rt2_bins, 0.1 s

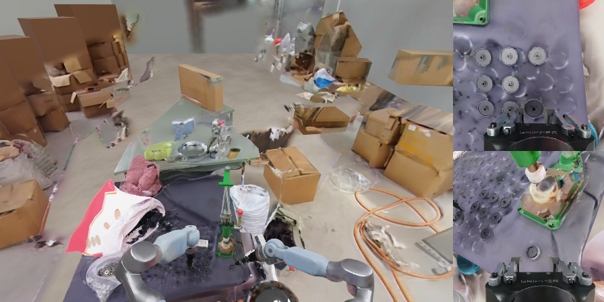R 552 14 57, 23 55 -80, 50 -78 -39, 44. L 548 288 38, 5 8 -100, -100 3 -5, 31. Camera -151 98 1282, 84 -1 -55, -2 -100 0

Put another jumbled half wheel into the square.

0 130 136 123 110 123 126 145 128 129 125 128 126 129 206
